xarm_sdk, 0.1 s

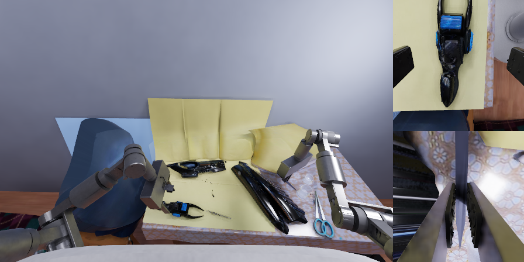R 580 -468 47, 0 0 -100, 48 -88 0, 10. L 424 127 123, -3 -27 -96, -99 10 0, 94. Base. Camera 57 0 841, 76 1 -65, 0 -100 -1
right.set_servo_cartesian([579.9, -468.5, 47.2, 179.9, -0.2, 28.8])
right.set_gripper_position(90)
left.set_servo_cartesian([424.2, 126.7, 123.4, -179.9, -15.7, -95.8])
left.set_gripper_position(848)
base.move(0.0, 0.0, 0.0)

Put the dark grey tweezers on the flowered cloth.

right.set_servo_cartesian([579.2, -467.7, 35.9, 179.9, -0.3, 28.9])
right.set_gripper_position(0)
left.set_servo_cartesian([424.2, 126.6, 123.4, -179.9, -15.8, -95.8])
